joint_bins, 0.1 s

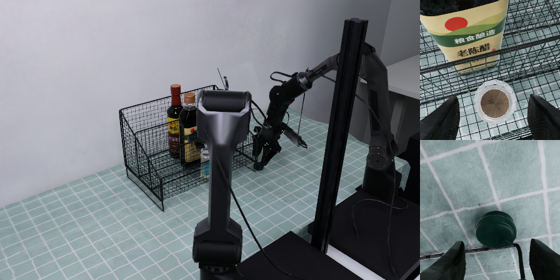R joints 14 106 -59 19 38 107, 332 -160 42, 12 25 -96, -96 27 -5, 49. L joints -44 95 -62 30 27 -50, 349 50 155, 59 -18 -79, -29 -96 0, 50. Camera -473 694 735, 69 -55 -48, -62 -78 0

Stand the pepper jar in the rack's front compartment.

127 122 131 124 127 117 127 133 120 129 104 130 164 129
